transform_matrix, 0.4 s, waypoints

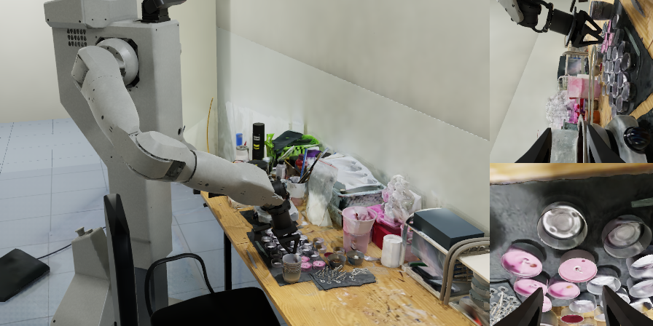R 602 -122 53, 22 14 -97, -53 85 0, 50. L 318 91 128, 87 -49 1, -3 -8 -100, 29. Camera 1013 -1650 917, -32 88 -34, 94 35 0
right matrix: -0.819 -0.529 0.223 0.602 -0.511 0.849 0.136 -0.122 -0.261 -0.003 -0.965 0.053; gripper: 0.050
left matrix: -0.493 -0.032 0.870 0.318 -0.866 -0.077 -0.493 0.091 0.083 -0.996 0.011 0.128; gripper: 0.029

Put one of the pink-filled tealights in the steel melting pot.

right matrix: -0.820 -0.527 0.223 0.600 -0.511 0.850 0.131 -0.119 -0.259 -0.006 -0.966 0.043; gripper: 0.051
left matrix: -0.489 -0.040 0.871 0.319 -0.868 -0.081 -0.491 0.091 0.090 -0.996 0.005 0.128; gripper: 0.030
